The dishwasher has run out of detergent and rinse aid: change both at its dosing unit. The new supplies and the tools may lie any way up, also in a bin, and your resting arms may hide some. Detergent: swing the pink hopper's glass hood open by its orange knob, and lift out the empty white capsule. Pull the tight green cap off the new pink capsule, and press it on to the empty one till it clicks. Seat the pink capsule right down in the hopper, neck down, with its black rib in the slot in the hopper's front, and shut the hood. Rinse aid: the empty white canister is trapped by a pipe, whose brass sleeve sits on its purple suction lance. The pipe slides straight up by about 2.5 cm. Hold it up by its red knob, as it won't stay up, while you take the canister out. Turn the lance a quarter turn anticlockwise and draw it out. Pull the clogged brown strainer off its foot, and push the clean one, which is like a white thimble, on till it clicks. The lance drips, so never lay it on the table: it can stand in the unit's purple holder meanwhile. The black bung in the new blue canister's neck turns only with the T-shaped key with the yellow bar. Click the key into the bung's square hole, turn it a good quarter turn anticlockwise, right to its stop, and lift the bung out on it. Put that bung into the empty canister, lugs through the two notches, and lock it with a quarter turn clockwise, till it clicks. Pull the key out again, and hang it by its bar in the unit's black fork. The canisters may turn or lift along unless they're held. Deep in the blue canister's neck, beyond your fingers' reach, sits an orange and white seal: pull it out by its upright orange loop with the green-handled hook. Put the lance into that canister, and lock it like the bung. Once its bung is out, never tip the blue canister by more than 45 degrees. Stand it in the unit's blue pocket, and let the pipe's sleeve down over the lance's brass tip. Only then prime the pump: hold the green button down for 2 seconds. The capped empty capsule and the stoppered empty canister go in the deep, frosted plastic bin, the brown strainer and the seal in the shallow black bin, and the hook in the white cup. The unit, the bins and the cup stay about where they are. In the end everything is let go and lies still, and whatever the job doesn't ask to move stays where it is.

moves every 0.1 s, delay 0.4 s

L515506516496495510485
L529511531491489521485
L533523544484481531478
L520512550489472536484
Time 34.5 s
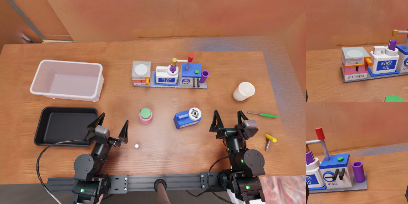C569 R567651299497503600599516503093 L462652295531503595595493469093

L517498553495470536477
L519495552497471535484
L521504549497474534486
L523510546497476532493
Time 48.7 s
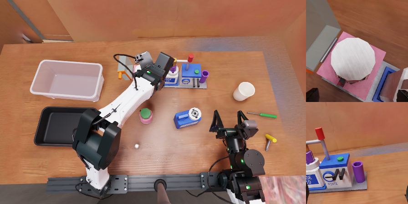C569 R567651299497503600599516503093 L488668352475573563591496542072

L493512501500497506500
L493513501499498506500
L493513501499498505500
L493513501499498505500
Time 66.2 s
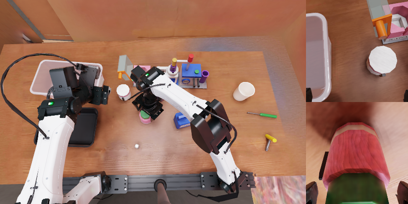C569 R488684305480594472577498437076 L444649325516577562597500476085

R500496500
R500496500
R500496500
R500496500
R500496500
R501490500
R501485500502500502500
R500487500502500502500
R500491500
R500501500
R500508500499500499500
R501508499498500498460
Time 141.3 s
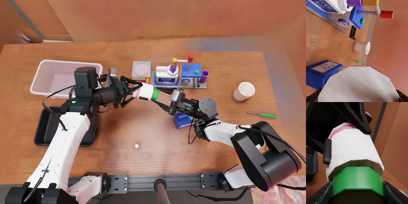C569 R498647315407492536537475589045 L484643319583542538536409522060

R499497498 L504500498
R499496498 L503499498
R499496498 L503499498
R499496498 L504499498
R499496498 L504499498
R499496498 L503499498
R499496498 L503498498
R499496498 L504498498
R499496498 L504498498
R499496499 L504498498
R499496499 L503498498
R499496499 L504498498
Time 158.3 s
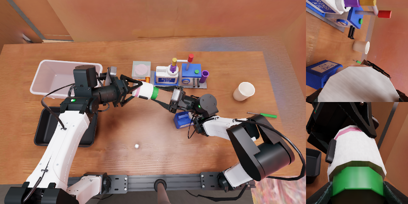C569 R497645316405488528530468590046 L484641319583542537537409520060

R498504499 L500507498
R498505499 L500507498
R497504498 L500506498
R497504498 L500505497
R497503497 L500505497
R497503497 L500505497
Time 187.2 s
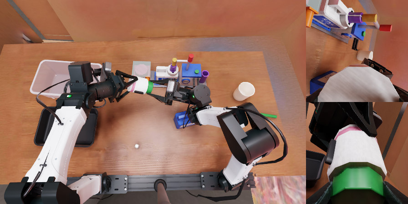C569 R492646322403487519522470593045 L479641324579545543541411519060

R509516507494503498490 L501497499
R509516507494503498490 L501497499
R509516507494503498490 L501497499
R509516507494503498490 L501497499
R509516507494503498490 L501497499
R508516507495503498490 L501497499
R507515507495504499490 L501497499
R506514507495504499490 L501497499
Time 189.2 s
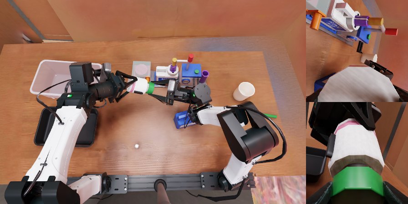C569 R493649323402490519521474594046 L478643325576548544543412521060

R503505504499503500490 L505492497502504496490
R503505504499503500490 L505492497502504496490
R502505504499503500490 L505492496501504496490
R502505504499503500490 L505492496501504496490
R501505503499503500490 L505492496501504496490
R499503500 L505492497501504496490
R496502495 L503494498501502498490
R496502493 L501495499
R495502492 L501496500
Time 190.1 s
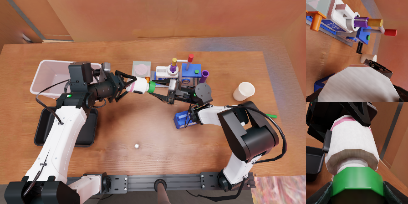C569 R495650325403490522524474594046 L478643325577547544542412521060

R495503492500497500490 L501496500
R495503491500497500490 L500496500
R496499494503496502490 L498500502501499501490
R497494497507495505490 L496504504500497503490
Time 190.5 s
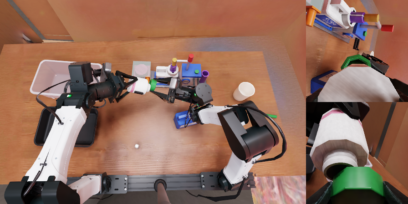C569 R495650326404489525527475593046 L479642324579545542541411520060

R496495494506491504490 L496504504500497503490
R494496493504491502490 L496503504500497503490
R493494490503492500490 L496503503500497503490
R492493489504493500490 L497502503500498502490
R493493490504494501490 L497502503
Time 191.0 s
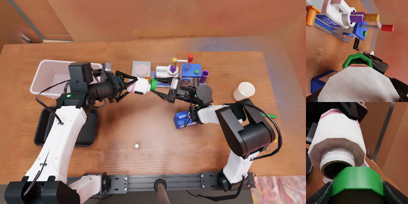C569 R496650327404486525528472592046 L479642324578545542541411520060

R493493491504494501490 L497502503
R493493491504494501490 L497502502
R493493491504494501490 L498502502
R493494491504494501490 L498502502
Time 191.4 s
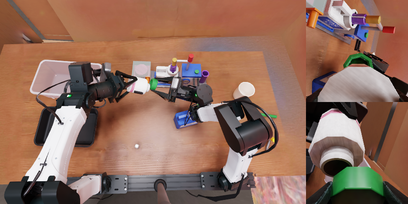C569 R496650327404486523526473593046 L479642325578546543541411521060

R493494491504494501490 L498502502
R494496492503495500490 L498502502
R494497493502496500490 L498502502
R494497493502496500490 L497502503
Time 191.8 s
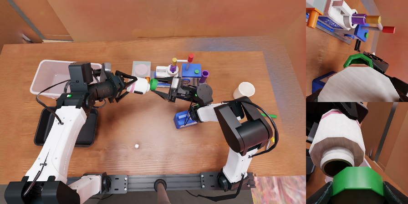C569 R496650327404485522526473593046 L479642325578546543541411521060

R494496493502496500490 L497502502
R494496493502496500490 L498501502
R494496493502496500490 L499501502
R494496493502496500490 L499501501
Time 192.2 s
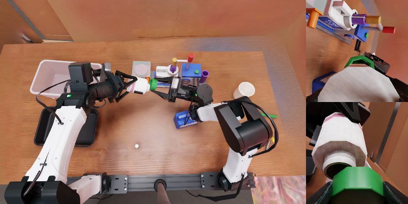C569 R496650327403485521524472593046 L479642325577546543541411521060

R494496494502497500490 L499501501
R495497494502497500490 L499501501
R497497496 L499501501
R497497496
R497497497
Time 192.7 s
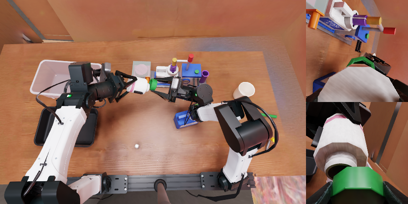C569 R496650326403485520524471593046 L478643325577547544542412521060

R497497497
R497497497
R497497497
R497497497
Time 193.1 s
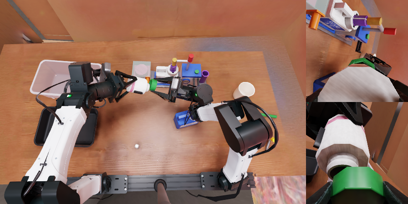C569 R496649326403485519523471593046 L478643325577547544542412521060

R498497497
R498498498
R499498498
R499498499
R499498499
R505502499501501501490
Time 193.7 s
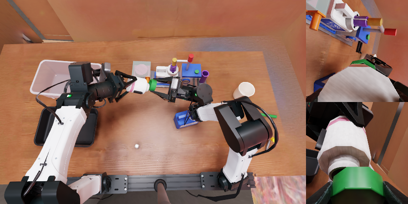C569 R496649326403485518522471593046 L478643325576547544542412521060

R510505500500502501490
R516500491501503499490 L511501490497504496490
R521494482501504497490 L522502480494509492490
R525488476502504495490 L528498474493512488490
R524480475504504495490 L529495471493513486490
R524484474504504494490 L524494476495510488490
R523490473503505493490 L521493480496508490490
R514491479504504495490 L514495484497505493490
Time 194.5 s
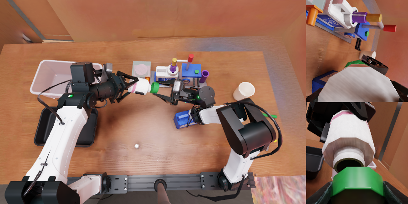C569 R499650323403488520523473594046 L481643323579546541541411521060

R505491484505503497490 L508497488497503495490
R498492494504503498490 L502494494500501497490
R494492499504503499490 L498490499503500498490
R495492500504502500490 L498490499503500498490
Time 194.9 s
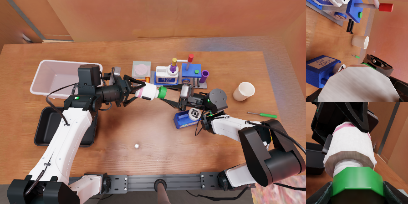C569 R505645315403494524525472593046 L487642319586540532535409522060

R498492501504502501490 L500491498
R501498500501501500490 L501491497
R504504498498500499490 L501492497
R504504498 L501492497
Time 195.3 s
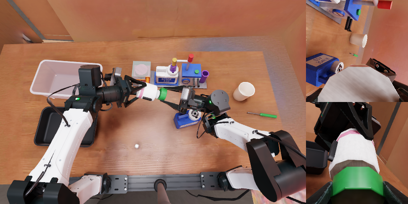C569 R505643314403496525525470592046 L488642318586539532534408522060

R503503497 L501492497
R502503497 L501492497
R502503497 L501492497
R502503497 L501492497
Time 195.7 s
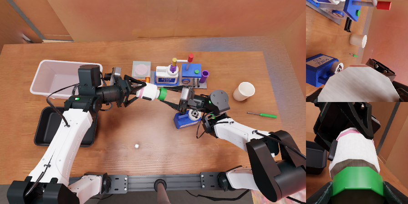C569 R505643314403496526526470592046 L488641318586539532534408522060

R502503498 L501495498
R502502497 L501498499
R502503498
R502502498
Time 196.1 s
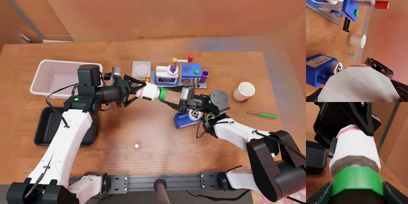C569 R505643314403496526526470592046 L488640318586538532533408520060

R502502497
R502502498
R502502498
R502502497
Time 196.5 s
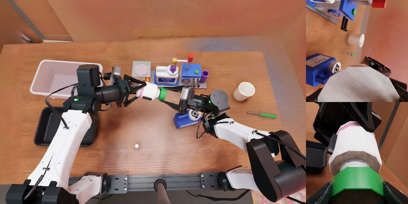C569 R505644314403496526526470592046 L488639318587537532532408520060

R502502498
R502502498
R502502498
R502502498
R502502498
R502502498
R502501498
R502501498
R502500499
R502499499
R502499499
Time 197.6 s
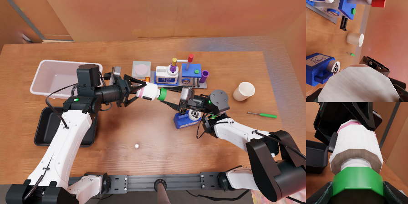C569 R505644313403497525525471592046 L488639318587537532532407520060

R501499499
R501498499
R501498499
R499496499
R497494498501501501490
R496493498
R494493500502501502490
R493493502502502502490
R493494504502502502490
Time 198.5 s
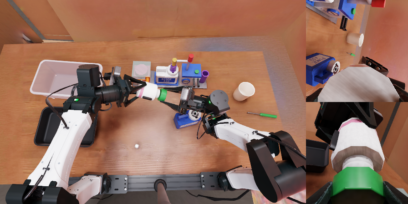C569 R505644313403497525525472593046 L488639318587537532532407520060

R494495505
R493496505
R493496505
R492496505501501500490
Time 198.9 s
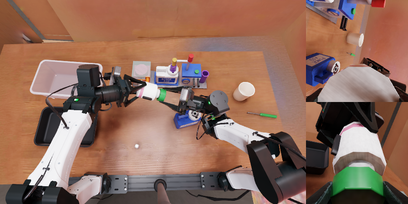C569 R504643313403496525525471592046 L488639318587537532532407520060

R492495505
R491494505
R491493504502499500490
R491493504
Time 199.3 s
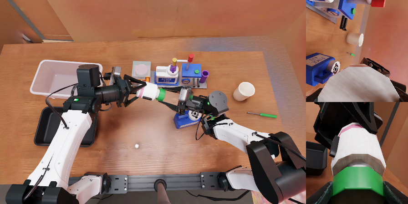C569 R504643313404496527527470592046 L488639318587537532532407520060

R491493504
R491493503
R491493503
R492493503
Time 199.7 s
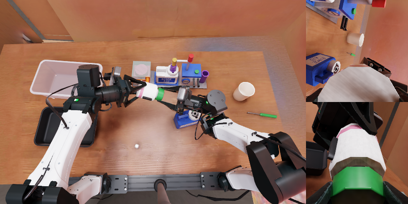C569 R502643313404497527526471592046 L488640318587537532532407520060

R494495502502499500490
R496497501501498500490
R496497501
R496496501
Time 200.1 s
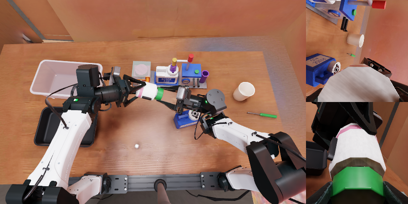C569 R502643314404497527526472592046 L488640318587537533532408520060

R496496502
R496496502
R496496502
R496496502
R496496502
R496496502
R500500500500500500490
R500500500
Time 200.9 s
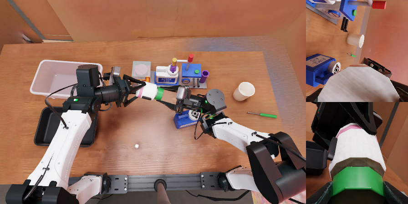C569 R502643314404498527526472592046 L488640318587537533532408520060

hold
hold
R495497499501497501490
R490494499503495502490
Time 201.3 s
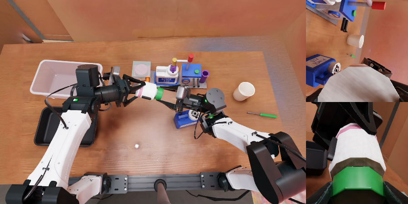C569 R502643314404498526526472593046 L487639318587537533532407520060

R488486495506494503490 L508507490495504499490
R488477491508494504490 L515514482491508497490
R488474488509494504490 L518516477489510496490
R485469486511493505490 L522517473488512495490
R483464483514492506490 L527518468486514494490
R481459481516491507490 L531520463484517493490
R481459481516491507490 L531520463484517493490
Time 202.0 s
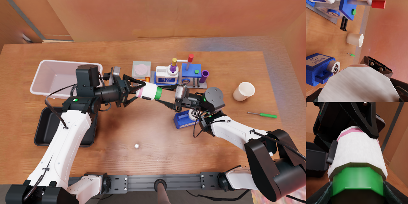C569 R500642314403497523523471593046 L487639318587537532532407520060

R481461482515491507490 L531521464484516493490
R483466485514493506490 L528516468487515494490
R484472487512494505490 L526513472489514494490
R484473487512494505490 L527514472488514494490
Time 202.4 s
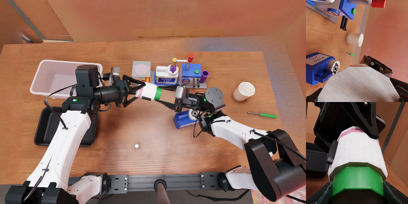C569 R500642313403496523523471593046 L487639317587537532532407521060

R484472488512494505490 L527514472488514494490
R488481492508496503490 L520511481492510496490
R493489496505498502490 L512508489495506498490
R497497500501500500490 L505505498499503499490
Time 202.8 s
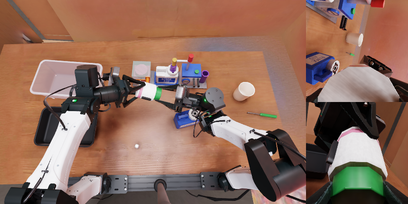C569 R500642313403496522522471593046 L487639317587537532532407521060

R501505505498502499490 L499502506502499501490
R501504504 L499503504
R500504503 L500504504
R500504502 L500504503
R500504502 L500504503
